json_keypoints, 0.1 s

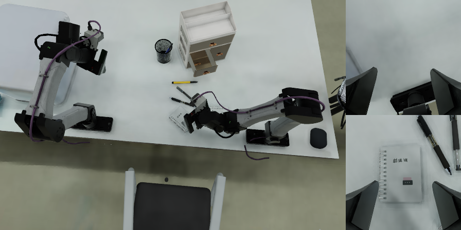R 58 -46 59, 48 68 -54, 75 -64 -14, 86. L 198 380 219, 51 -23 -83, -42 -91 0, 86. Camera -301 20 1036, 35 1 -94, 8 -100 2
{"right": {"points": [-0.2, -128.4, 124.0, 18.2, -12.1, 66.3, 97.8, -80.5, 51.1]}, "left": {"points": [137.3, 408.3, 318.2, 176.2, 332.0, 218.7, 220.8, 428.4, 219.0]}}

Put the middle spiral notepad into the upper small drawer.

{"right": {"points": [-1.9, -128.8, 123.2, 14.2, -12.4, 64.4, 95.2, -80.7, 48.9]}, "left": {"points": [137.1, 408.5, 318.2, 175.8, 331.7, 218.8, 220.8, 428.7, 219.0]}}
